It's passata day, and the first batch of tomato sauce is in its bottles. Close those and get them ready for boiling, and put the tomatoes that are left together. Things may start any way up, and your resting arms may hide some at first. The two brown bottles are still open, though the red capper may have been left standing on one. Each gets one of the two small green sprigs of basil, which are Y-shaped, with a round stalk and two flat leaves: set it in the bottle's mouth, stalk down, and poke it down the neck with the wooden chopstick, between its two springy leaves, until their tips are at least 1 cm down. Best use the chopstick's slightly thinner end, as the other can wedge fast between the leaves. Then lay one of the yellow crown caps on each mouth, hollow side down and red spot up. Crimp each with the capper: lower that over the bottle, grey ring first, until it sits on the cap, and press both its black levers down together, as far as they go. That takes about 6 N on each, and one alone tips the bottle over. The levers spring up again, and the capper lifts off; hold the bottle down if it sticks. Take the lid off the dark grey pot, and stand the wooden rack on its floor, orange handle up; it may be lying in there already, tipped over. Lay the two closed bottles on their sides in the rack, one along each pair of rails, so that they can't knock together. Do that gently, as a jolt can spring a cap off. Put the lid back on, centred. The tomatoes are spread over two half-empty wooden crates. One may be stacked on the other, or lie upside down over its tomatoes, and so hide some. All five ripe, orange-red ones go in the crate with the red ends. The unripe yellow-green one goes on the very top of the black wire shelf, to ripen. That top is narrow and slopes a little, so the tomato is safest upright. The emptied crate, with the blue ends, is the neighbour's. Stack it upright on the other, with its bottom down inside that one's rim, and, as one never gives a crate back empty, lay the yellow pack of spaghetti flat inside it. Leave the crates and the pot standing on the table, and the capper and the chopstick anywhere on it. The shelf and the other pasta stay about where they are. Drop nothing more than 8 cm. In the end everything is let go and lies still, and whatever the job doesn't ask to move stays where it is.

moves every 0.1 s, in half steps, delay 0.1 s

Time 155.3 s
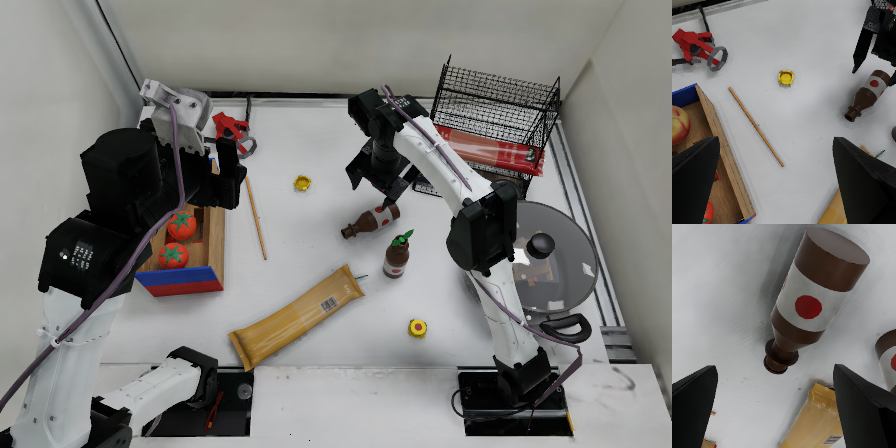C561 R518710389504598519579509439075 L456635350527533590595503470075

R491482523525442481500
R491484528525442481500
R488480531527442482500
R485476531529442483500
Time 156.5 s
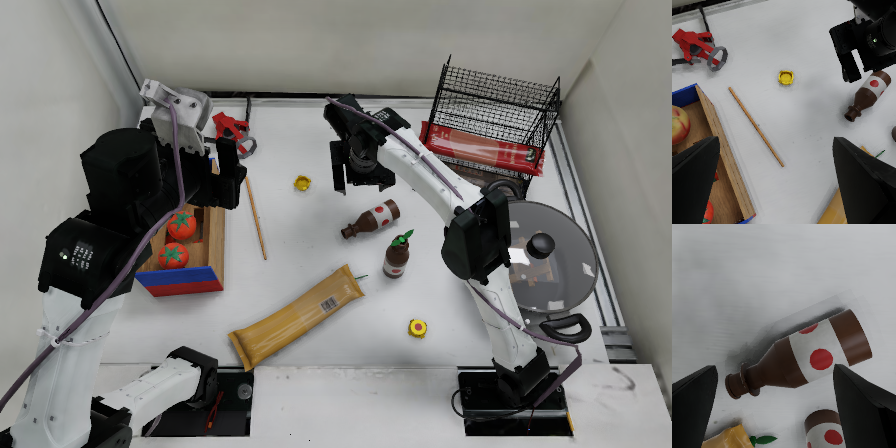C561 R511709391497590543599498511075 L456635350527533590595503470075

R477438533536442491500
R481444528528444488500
R485452519523444484500
R485454514518458488500
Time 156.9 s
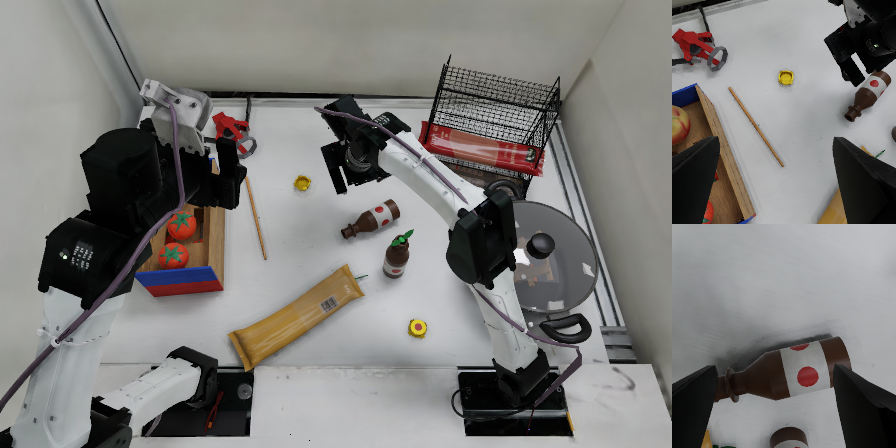C561 R510708392491587548593490535075 L456635350527533590595503470075

R485454511516470494500
R485456511514482500500
R486456512514488505500
R485456511514490505500
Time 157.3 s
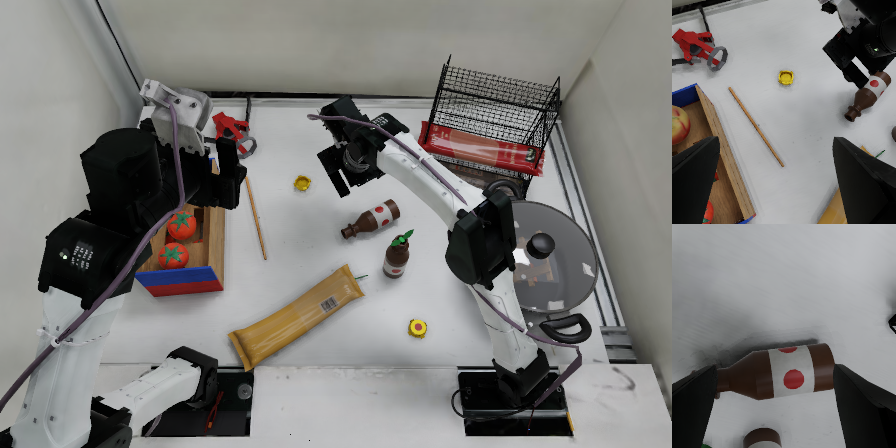C561 R510708392490587548588485546075 L456635350527533590595503470075

R485456511514492508500
R485456511514492508500
R485456511514492508500
R486456510513492506500
